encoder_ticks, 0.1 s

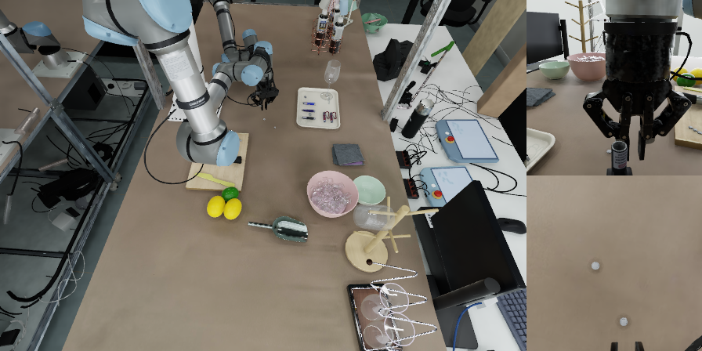R joints 23 -53 100 -95 104 -216, 356 -78 77, 0 0 -100, -94 -33 0, 18. L joints -17 -115 -80 -187 -86 -12, 349 22 125, 30 -89 -35, -95 -32 0, 12. Camera 417 -1132 1011, -3 57 -82, 100 6 0
2314,1447,3187,961,3229,-412,18,1857,736,1135,-85,1072,1914,12

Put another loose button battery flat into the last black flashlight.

2311,1445,3170,982,3227,-410,18,1857,736,1135,-85,1072,1914,0
